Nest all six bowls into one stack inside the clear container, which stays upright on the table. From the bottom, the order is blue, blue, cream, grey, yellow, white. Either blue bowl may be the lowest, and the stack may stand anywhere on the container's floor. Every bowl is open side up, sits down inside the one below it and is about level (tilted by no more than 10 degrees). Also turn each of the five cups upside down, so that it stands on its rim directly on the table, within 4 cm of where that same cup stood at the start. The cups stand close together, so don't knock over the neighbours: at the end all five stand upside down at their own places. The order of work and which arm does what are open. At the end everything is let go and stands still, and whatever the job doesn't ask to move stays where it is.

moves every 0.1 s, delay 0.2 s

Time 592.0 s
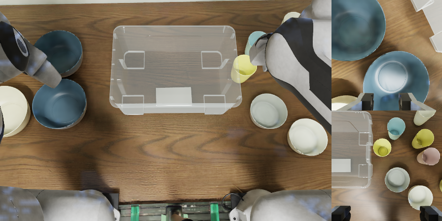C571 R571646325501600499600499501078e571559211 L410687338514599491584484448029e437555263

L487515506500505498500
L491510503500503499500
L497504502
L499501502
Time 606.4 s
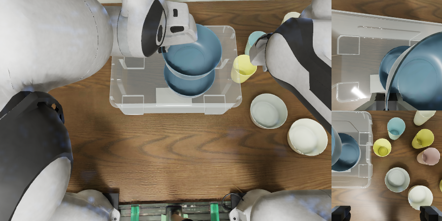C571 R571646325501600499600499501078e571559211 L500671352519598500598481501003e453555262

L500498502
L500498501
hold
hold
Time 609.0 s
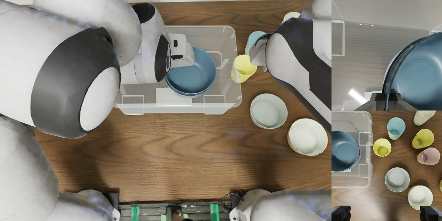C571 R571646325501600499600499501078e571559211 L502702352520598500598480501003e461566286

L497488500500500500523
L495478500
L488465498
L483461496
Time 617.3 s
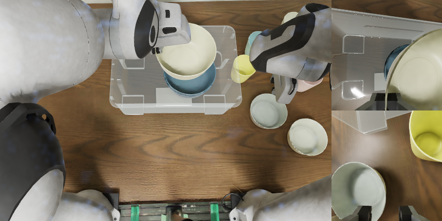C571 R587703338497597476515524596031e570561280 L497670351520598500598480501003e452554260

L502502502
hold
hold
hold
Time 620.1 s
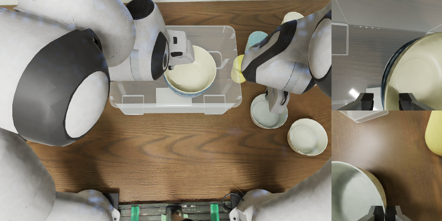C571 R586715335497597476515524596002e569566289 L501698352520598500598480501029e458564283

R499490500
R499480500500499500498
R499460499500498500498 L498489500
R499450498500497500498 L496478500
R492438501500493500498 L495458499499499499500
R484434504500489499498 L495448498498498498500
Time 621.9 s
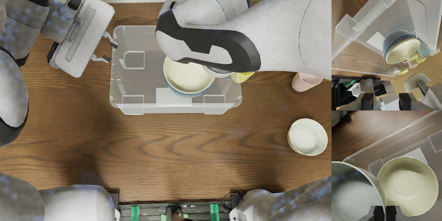C571 R526666349521597491411523539002e561555262 L467662345581552473550461577029e440556270

R481526503500483500498 L464489497480482481500
R492523502500492500498 L467489497481483482500
R499511502 L475491499485486486500
R499503501 L481494499489489489500
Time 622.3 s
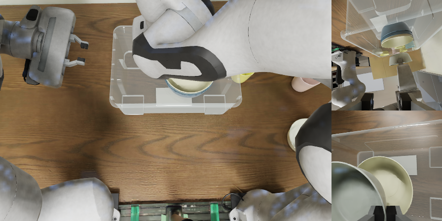C571 R510675351523597500403523501002e554558269 L449657342598515489513485598029e431560277

L490496501493494494500
L494497501497496496500
L497499502
hold
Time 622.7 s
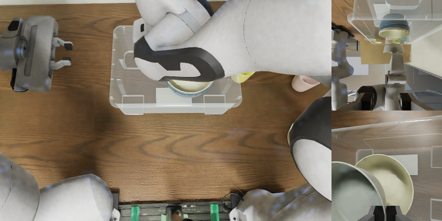C571 R510677351523597500403523499002e553559270 L442655341600501500500499600029e426562278

hold
hold
hold
hold
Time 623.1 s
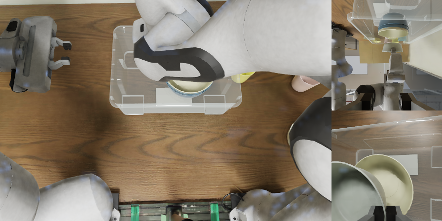C571 R510677351523597501403523499002e553559270 L441655341600500502498500600029e426562278

R500511500
R500522500
R500539501
R500547502
R500543502
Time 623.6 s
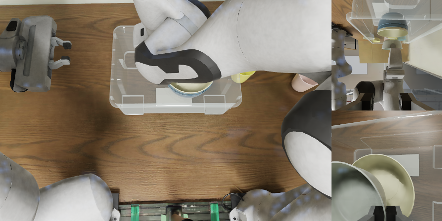C571 R510681351524597500403524499002e552560272 L441655342600500502498500600029e426562278

R499535502
R500521502
R500516502
R500508502
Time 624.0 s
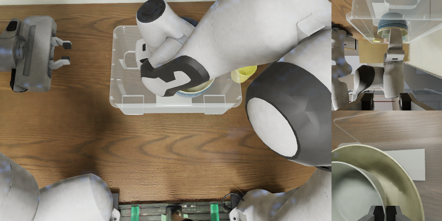C571 R510699351524597500403524499002e546567282 L441655342600500502498500600029e426562278

R500502502
hold
hold
hold
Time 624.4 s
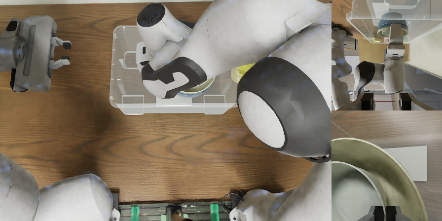C571 R510702351524597500403524499002e545568284 L441655342600500502498500600029e426562278

hold
R501500500500500500514
R500500499500500500511
R497489499500500500510
R495478500
R501465498500504500500
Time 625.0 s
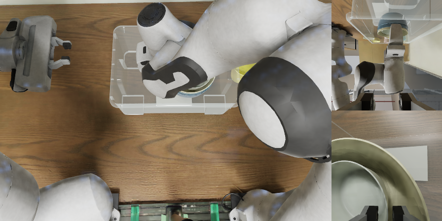C571 R510702351524597500403524500016e545568284 L441655342600500502498500600029e426562278

R509463497499509500500
R532468494499513501500
R549474492500516501500
R564484489500517500500
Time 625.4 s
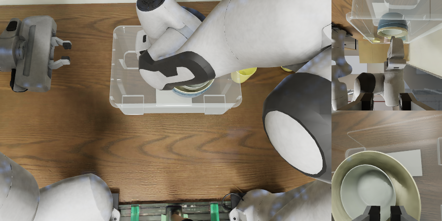C571 R511690351524597500403524506011e549563277 L441655342600500502498500600029e426562279

R565489488500516500500
R564495488500515500500
R565497490500515501500
R565500490500514501500
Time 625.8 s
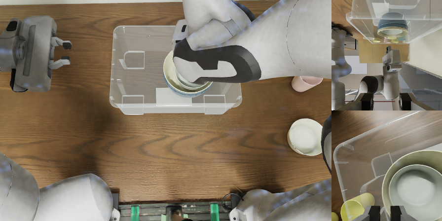C571 R538681347523597493408524532011e561556266 L441655342600500502498500600029e426562279

R565501490500514500500
R565501490501514500500
R566500490501514500500
R566500490501513500500
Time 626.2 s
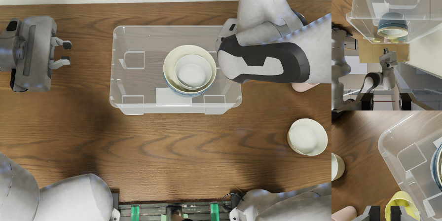C571 R566681342520597488417524551011e569554260 L441655342600500502498500600029e426562279

R566500490500513500500
R565500491500513500500
R566500491500514500500
R566502492500514500500
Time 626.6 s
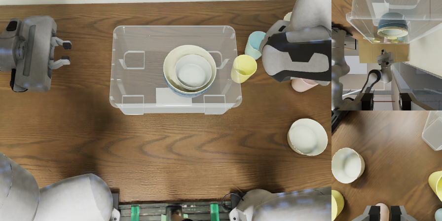C571 R594681337517597484430523567011e575554257 L441655342600500502498500600029e426562279

R566504493500514500500
R565509493500515500500
R565512493500516500500
R562522493500517500500
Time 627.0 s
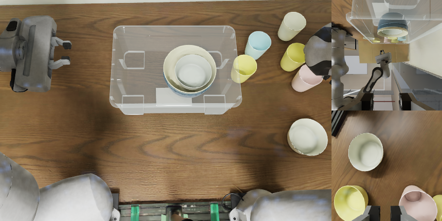C571 R622682333513597481447523581011e580555261 L441655342600500502498500600029e426562279

R558529494500518500500
R542538497500516501500
R528541500500513501500
R511532503500509500500
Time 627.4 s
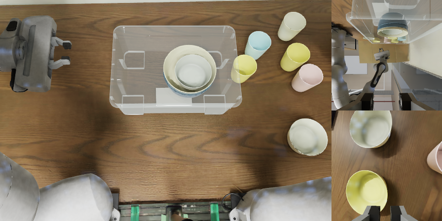C571 R646691328508597478470523592011e585560275 L441655342600500502498500600029e426562279

R504523503500505500500
R500509502
R500503501
hold
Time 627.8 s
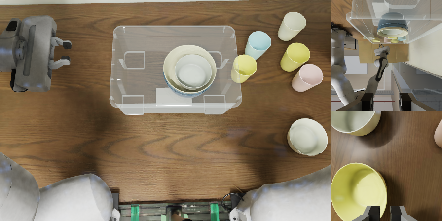C571 R651703328505597477480524595011e589568287 L441655342600500502498500600029e426562279

hold
hold
R501509499500501500519
R501516497500501500519
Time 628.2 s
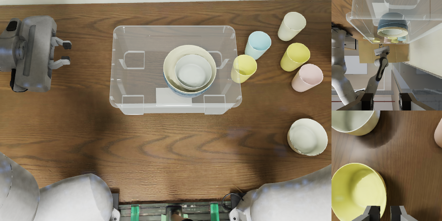C571 R651703328505597477480524595011e589568288 L441655342600500502498500600029e426562279

R502525495500500500509
R502527495
R502522496
R502517497
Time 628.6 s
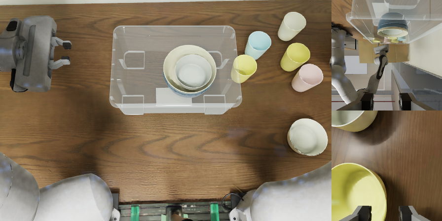C571 R652709327505597476481524595031e591571291 L441655342600500502498500600029e426562279

R501508500
R501503501
hold
hold
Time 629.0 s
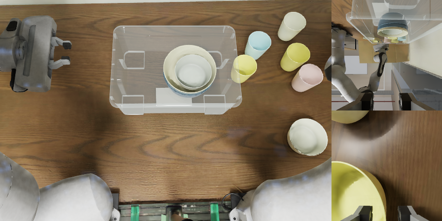C571 R652716326505597477481524595028e593575294 L441655342600500502498500600029e426562279

hold
hold
R500501500500500500472
R500500500500500500472
R500500500500500500486
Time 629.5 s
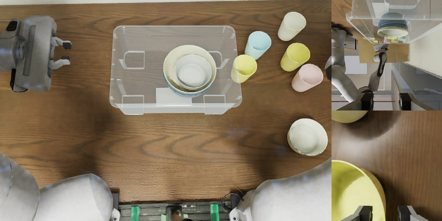C571 R652716326505597477481524595028e593575294 L441655342600500502498500600029e426562279

hold
hold
hold
R499490500501498500497
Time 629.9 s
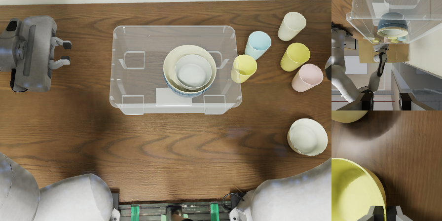C571 R652716326505597477481524595003e593574294 L441655342600500502498500600029e426562279

R498479500501496500497
R493459498500492500497
R489447496499489500497
R476439500499485499497
R465438501500482499497
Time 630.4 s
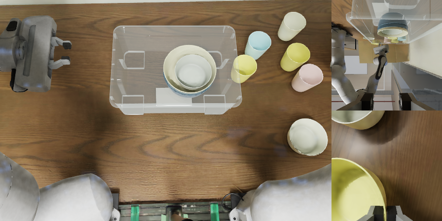C571 R651705326506597478472523593003e590568286 L441655342600500502498500600029e426562279

R448447505500480499497
R439457506500480500497
R432473510499482499497
R429481512499483499497
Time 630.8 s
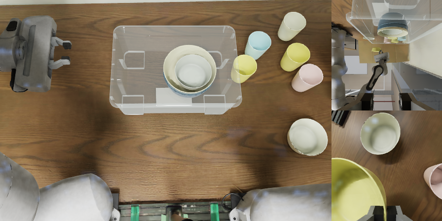C571 R634681328512597482447522582003e582555262 L441655342600500502498500600029e426562279

R428490512499484499497
R428495512500485500497
R429499512500486500497
R429500513500486500497
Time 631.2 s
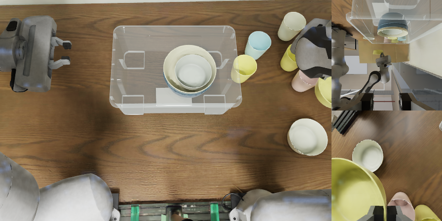C571 R605674334518597485428523565003e577553249 L441655342600500502498500600029e426562279

R430500513500486500497
R430500513500486500497
R431500514500486500497
R431500514500486499497
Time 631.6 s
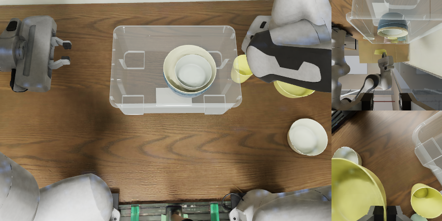C571 R574674340520597490415523548003e573553251 L441655342600500502498500600029e426562279

R432500513499486499497
R432501513499486499497
R433501513499486500497
R434502514500486500497
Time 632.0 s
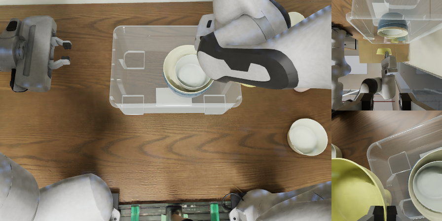C571 R549674345522597494407523530003e567553257 L441655342600500502498500600029e426562279

R441504512500487500497
R448505511500488499497
R466507507500491499497
R477508505500493499497
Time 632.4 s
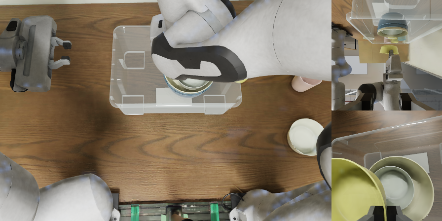C571 R518675350523597499403523508003e558557267 L441655342600500502498500600029e426562279

R492505502500497499497
R497501501
R501499500
hold
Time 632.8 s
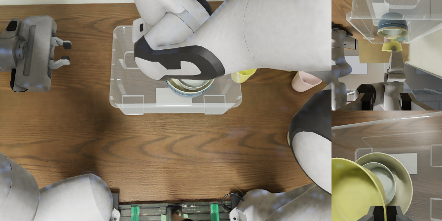C571 R510678352523597501403523500003e553559272 L441655342600500502498500600029e426562279

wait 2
R501509500
R501519500
R500534501
R499541502
R499537503
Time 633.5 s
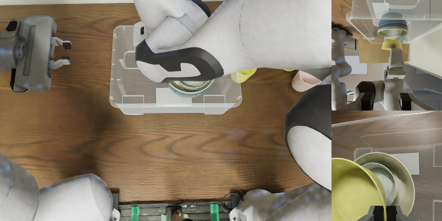C571 R510682352524597500403524500003e552561274 L441655342600500502498500600029e426562279

R499529503
R500519503
R499515501
R499508501
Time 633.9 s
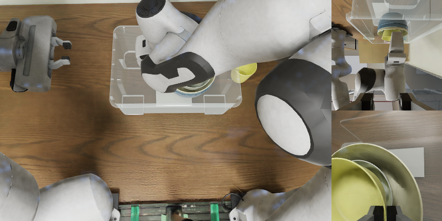C571 R510696352524597501403524500003e548566282 L441655342600500502498500600029e426562279

R499503501
hold
hold
hold
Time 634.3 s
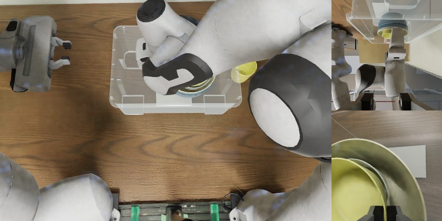C571 R510699352524597501403524500003e547567284 L441655342600500502498500600029e426562279

R500500500500499500514
R500500500500500500510
R497489500500500501510
R495478500
R501469497499504500500
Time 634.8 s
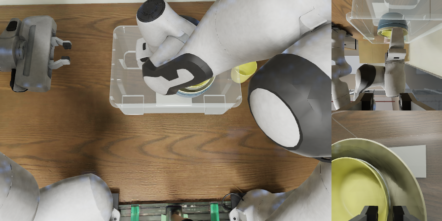C571 R510699353524597501403524500014e548567283 L441655342600500502498500600029e426562279

R509469494499508499500
R531476488499513500500
R548480481500517501500
R562487476500518501500
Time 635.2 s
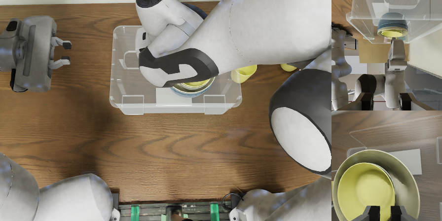C571 R512687351524597499403524508012e552562276 L441655342600500502498500600029e426562279

R562491475500518501500
R562497475500517500500
R563499476501516500500
R564499476501516501500
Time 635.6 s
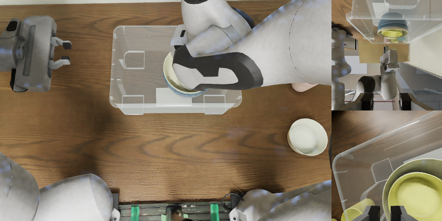C571 R534682343523597492408524531012e561556265 L441655342600500502498500600029e426562279

R563500476500516501500
R564501477500516500500
R563502477500516500500
R563506477501518500500
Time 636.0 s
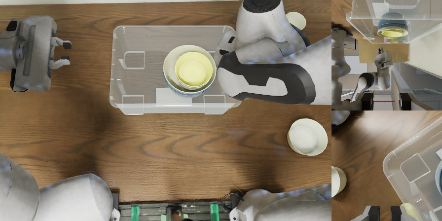C571 R560682333519597487419523554012e570553253 L441655342600500502498500600029e426562279

R563509477501518500500
R560520478500519500500
R557527480500521500500
R542537486500518499500
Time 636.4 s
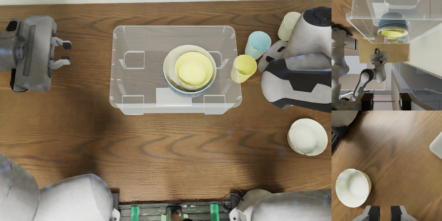C571 R590685322515597482439523576012e576553248 L441655342600500502498500600029e426562279

R529541492501515499500
R511533498501510500500
R505524501500507500500
R501509502500503500500
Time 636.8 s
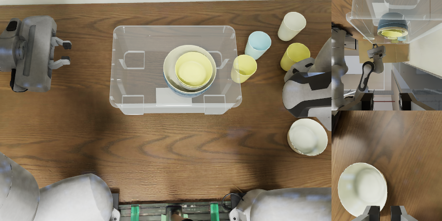C571 R605697316510597479459524588012e579555260 L441655342600500502498500600029e426562279

R499503501
hold
hold
hold
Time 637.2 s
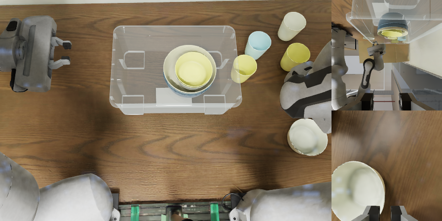C571 R607703316509597478464524590012e579557269 L441655342600500502498500600029e426562279

hold
R500507498500500500518
R501515496500500500518
R502524494500500500509
R503527494
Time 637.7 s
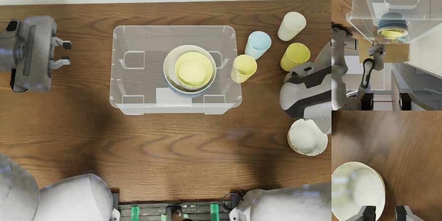C571 R606705315509597478464524590026e580558270 L441655342600500502498500600029e426562279

R502522496
R502517497
R501508499
R501503500
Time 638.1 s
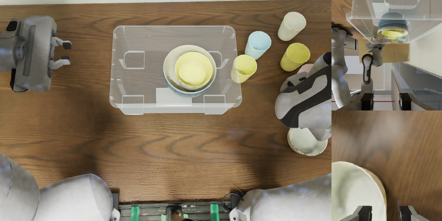C571 R607714312509597478464524590030e581562280 L441655342600500502498500600029e426562279

hold
hold
hold
hold
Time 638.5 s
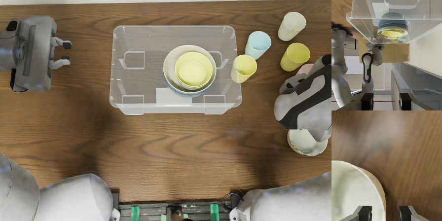C571 R607715312509597478464523590030e581563282 L441655342600500502498500600029e426562279

R500500501500500500471
R500500500500500500471
R500500500500500500486
hold
hold
